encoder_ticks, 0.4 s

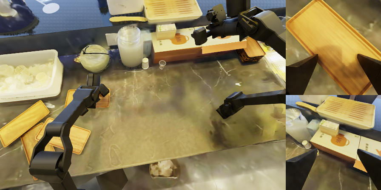R joints 1 69 73 -44 1 -1, 349 -395 283, 75 -1 -66, 1 -100 2, 86. L joints -33 122 86 -36 -21 -47, 421 197 26, 44 14 -89, 30 -95 0, 86. Camera 23 105 732, 37 -21 -91, -51 -86 0
2063,2838,2875,1543,2063,2041,86,1670,3437,3025,1640,1811,1510,86

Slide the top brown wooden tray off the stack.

2063,2838,2875,1543,2063,2041,86,1662,3475,3092,1583,1817,1465,86
